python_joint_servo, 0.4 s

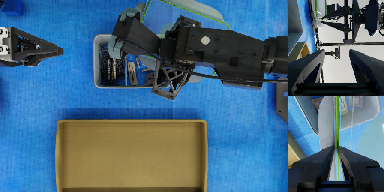R joints -10 11 5 0 74 10, 71 -72 150, 0 -1 -100, 94 -34 0, 2. L joints 46 -8 76 48 -74 -107, 97 168 190, 2 -100 0, 0 0 100, 34. Camera 3 0 699, 0 -2 -100, 0 -100 2
right.servo_j([-0.177, 0.199, 0.087, 0.002, 1.293, 0.176])
right.gripper.move(0.002)
left.servo_j([0.802, -0.148, 1.318, 0.830, -1.294, -1.871])
left.gripper.move(0.034)

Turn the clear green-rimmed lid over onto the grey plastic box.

right.servo_j([-0.052, 0.443, -0.428, 0.000, 1.551, -0.052])
right.gripper.move(0.000)
left.servo_j([0.788, -0.140, 1.323, 0.821, -1.301, -1.858])
